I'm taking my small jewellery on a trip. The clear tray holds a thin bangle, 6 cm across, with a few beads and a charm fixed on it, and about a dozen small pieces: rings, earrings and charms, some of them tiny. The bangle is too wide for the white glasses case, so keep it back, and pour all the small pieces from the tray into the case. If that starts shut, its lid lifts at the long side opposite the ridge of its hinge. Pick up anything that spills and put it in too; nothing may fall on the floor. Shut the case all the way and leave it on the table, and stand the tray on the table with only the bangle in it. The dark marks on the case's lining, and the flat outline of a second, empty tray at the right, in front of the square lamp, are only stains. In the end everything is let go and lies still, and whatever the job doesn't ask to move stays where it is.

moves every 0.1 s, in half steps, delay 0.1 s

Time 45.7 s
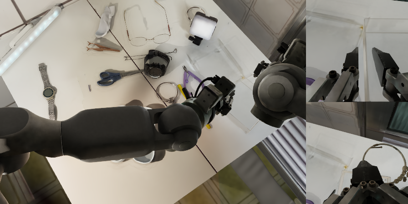C567 R583679347531579553586501449003e625594249 L563706347560556557570498428021e430649289

hold
L494474494
L489446489
R489512493 L467438486498502502500
R477526484 L447452484494502504500
R470534478 L437460487492502507500
R466546474 L437470485495502508500
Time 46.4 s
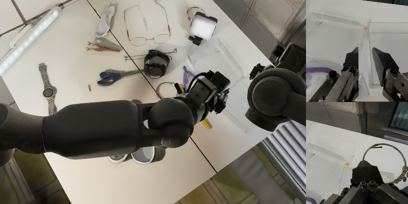C567 R581682346531579554586502448003e624595251 L555697343559561554569497428021e423644290

R460552471 L433480487495502508500
R455560467 L429490483493502509500e440450496
R470542476 L453490491e460446503
R481546481 L453492491498502504500
R485558487e480510532 L439502484493502509500
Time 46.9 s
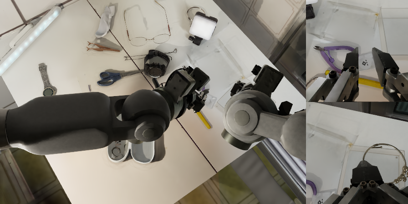C567 R572692341531579554586502449003e620596258 L541693340556567550568497427021e411634289

R481574481e475516538 L423502488493502511500
R489550487 L453496491496502504500e466446497
R495538492 L451498490496500504500e466438495
R500532500 L435502489495502508500
R504540498 L423504488493502511500
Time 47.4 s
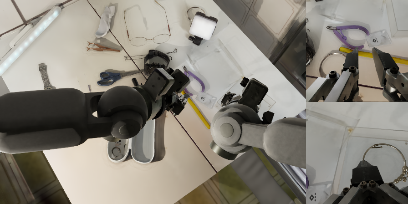C567 R569704339530579554586502449003e616599264 L526693337552573545567497426021e401624287

R502528498 L451502492496500506500
R502516496 L453502489496500504500e473448488
R500510500 L437506487492502507500e467436482
R502514500 L419502494493502511500
R502510500 L447502494497500508500
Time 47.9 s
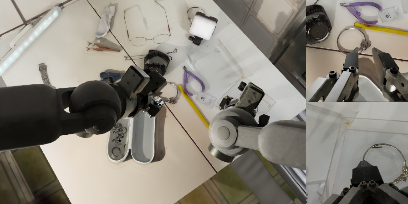C567 R569709339531579553586501449003e615601266 L511694334548578540566497425021e391614282

R502506498 L451504490496500506500
L439506484492502507500e472450476
L423506490493500509500e468440468
L448502496497500508500
L449506492494500506500
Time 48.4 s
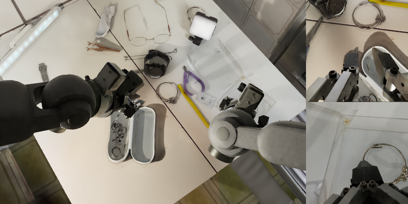C567 R569710338531579553586501449003e615602266 L497695332543583535566497425021e384605275

L447506488494502506500e480462475
L441506494494500506500e484454477
L453504493496500506500
L462504497496500504500
L471504494e499466488
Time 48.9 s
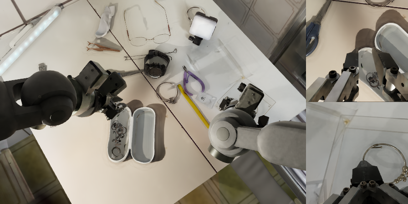C567 R569710338531579553586501449003e615602266 L485697330540587531565497424021e380598271

L474502498498500502500e506456494
L476502498
L482502497498500504500
L484502497e510466497
L484502497e514456497
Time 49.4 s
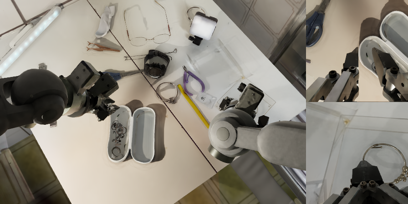C567 R569710338531579553586501449003e615602266 L480697329538588529564497424021e380592269

Re496492504 L480502499498500502500
Re496492504 L488502497
L494500500e504490500
L496500502e504490500
hold
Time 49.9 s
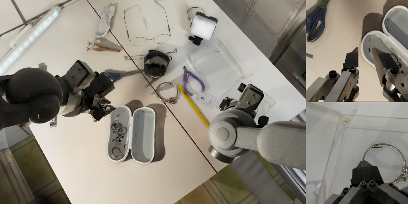C567 R570710338531579553586501449003e614601266 L478697328538588528564497424021e381586268

hold
hold
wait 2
R500500500500500500515
R500500500500500500515
R500500500500500500512
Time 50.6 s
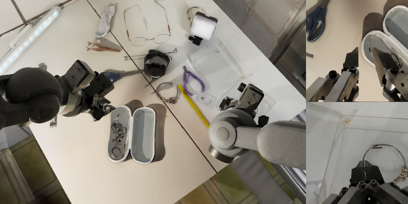C567 R570710338531579553586501449009e614601266 L478697328537588528564497424021e382585268

R500500500500500500505
hold
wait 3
R500472500
R500442500
R488432499506486502500 Le518470505
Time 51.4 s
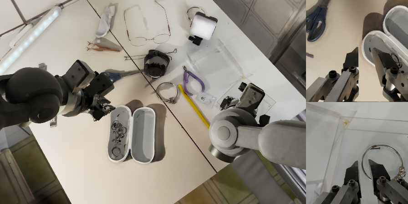C567 R570707338531579553586500449017e615600265 L478697328537588528565497424021e382585268

R476436496512474503500 Le524462504
R466462480512468503500 L496500500
R458480475512464505500
R456496469512464503500e538526443
R455502467512466503500e534530443 Le524464504
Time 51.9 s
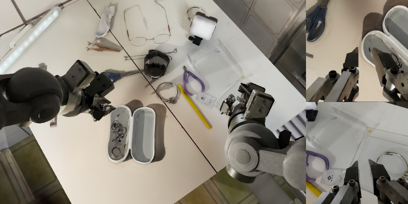C567 R561696337513573567596507474017e623597253 L478698328537589528564497424021e384581269

R451510463510466505500 Le528460504
R455510465512464505500 L496500500
R457512467512464503500
R459516465510466503500
R457516467510466503500 Le520474503
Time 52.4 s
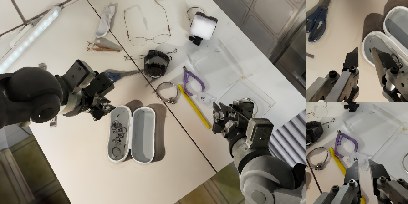C567 R548695331486562577599512508017e630603240 L477697329537588528565497424021e387577269

R462518469510468501500 Le522472504
R462518471512468501500
R462518473512466503500e510522467
R464520473512466503500e508520473
R466518476512468503500
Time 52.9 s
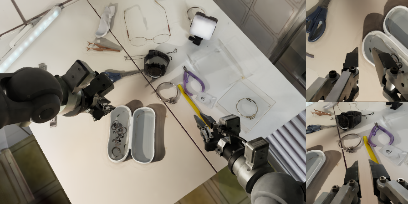C567 R534697323459552575590512542017e632607233 L477697329537588528565497424021e389574270

R462516477512466503500 Le516484503
R462518475512466501500 Le516484503
R462520477514466501500
R458520475514464501500
R464522477512468501500 L507516508
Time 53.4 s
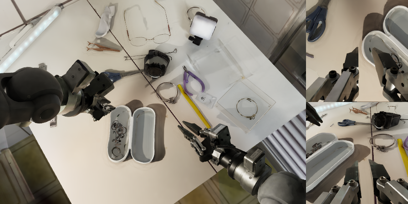C567 R522699317434541564571507570017e632609235 L478697328537588528565497424021e391573270

R471520482510474501500e492516527 L511530513
R477518486508478499500e493516519 L511534513
R488508495504488500500 L507518512
R492504499502494500500 L503514508
R492502497502494500500 L503514508
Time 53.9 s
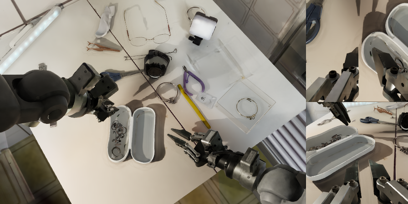C567 R516703313423536552557502582017e630611242 L480703330538589527564496424021e394576274

R492502497504494500500 L500518504
R494502498504494500500 L500516504
R494502498 L498516504
R494502500502496500500e502510496 L498516504
R494500498502494502500e502512494 L498516504
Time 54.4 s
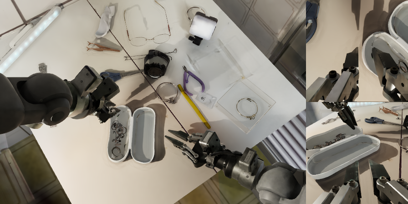C567 R514703312420535549553501585017e629611243 L480707330538588527564496424021e395578276

L500510504
L498504504
L498500504
L498500504
L498500504
L498500504
hold
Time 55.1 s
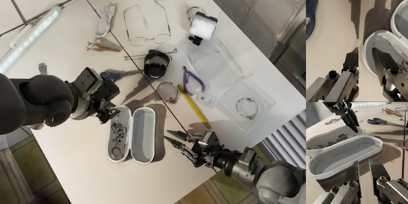C567 R513703312419534548551501586017e629613243 L480709330538588527565496424021e395579277

hold
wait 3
R500500500500500500483 L500500500500500500479
R500500500500500500483 L500500500500500500479
R500500500500500500490 L500500500500500500487
hold
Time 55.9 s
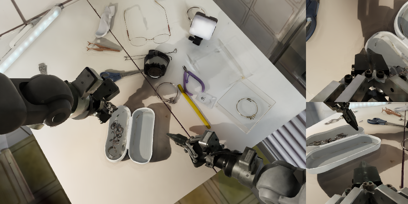C567 R513703312419534548551501586000e629613243 L480709331537588528565497424003e395579277

hold
hold
R494510498500502500500
R486520497
R484524495 L500484500
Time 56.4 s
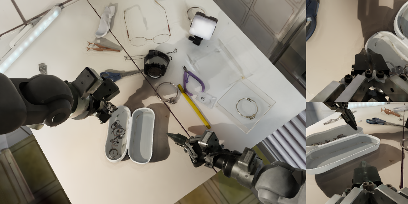C567 R513704312420534549552500585000e629613244 L480709331537588528565497424003e395578277

R486522497 L500468500
R480516501e493520513 L502456500
R472510500e493524511 L502454500
R462504501 L502470500
R454502499 L502486500
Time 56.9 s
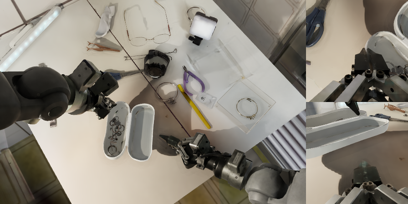C567 R508708313420534549552500585000e627617248 L480701331537589528565497424003e394574274

R458478497 L502502496
R470458496 L502506496
R486454501e512492475 L502514498
R498464502e514496471 L500520498
R498472502 L500526498
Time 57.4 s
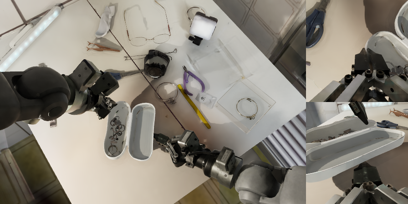C567 R501702312420534549552500585000e626617250 L480702331538588528564497424003e394575274

R492476501 L498528500
R484474501 L498524500
R478474502 L498522500
R472474502 L500516500
R470476500 L498510500e494514502
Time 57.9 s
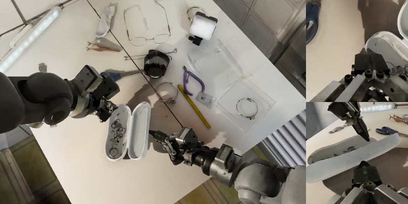C567 R499697313420535549552501585000e627616248 L480707331538588528564496424003e395578276

R474480498 L498506500e492512501
R484490499
R486492499
R486494501
R482492499
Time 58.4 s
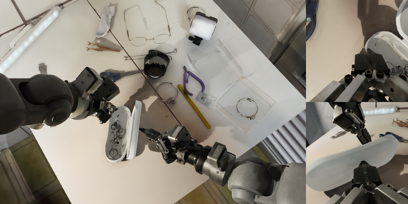C567 R495694313420534549552500585000e626616250 L480708330537589527564496424003e395579277

R482492499
R482492499
R486494499e498508504 L500502500
R490496499e500508500
R496498498
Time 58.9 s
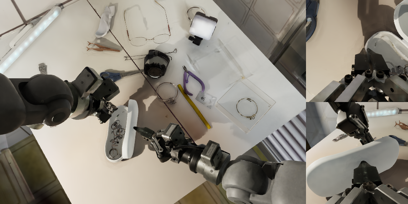C567 R491693313420534549552500585000e624617252 L480708331537589528565497424003e394580277

hold
hold
L500500500500500500514
L500500500500500500511
L500500500500500500509
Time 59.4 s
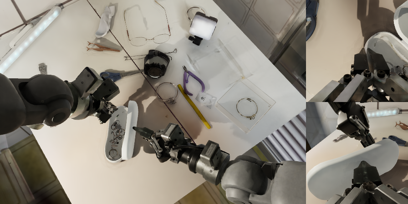C567 R491693313420534549552501585000e624617252 L480708331537589528565496424008e394580277

hold
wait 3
L500494500
L500488500
L500488500
R494500500500502500500 L502488498
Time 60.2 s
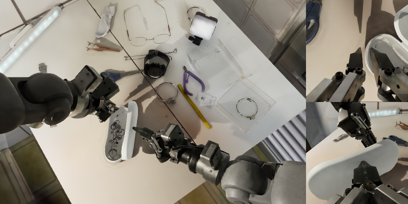C567 R491693313420534549552501585000e624617252 L480707331537588528565497424014e394579276

R488500499500504500500 L502488496
R486500497 L502488496
R484502497 L500490498
R486502501 L496490500
R486502499 L496492502
